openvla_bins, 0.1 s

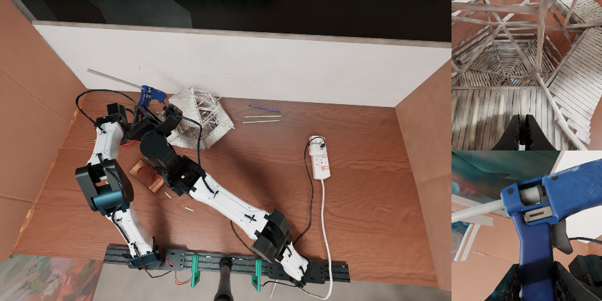R -237 -111 597, -48 -82 32, 31 18 93, 23. L -245 -75 873, 77 -5 64, 36 86 -37, 3. Camera 914, 0 -40 -92

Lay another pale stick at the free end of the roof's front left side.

128 128 128 128 128 128 0 128 128 129 128 128 128 0
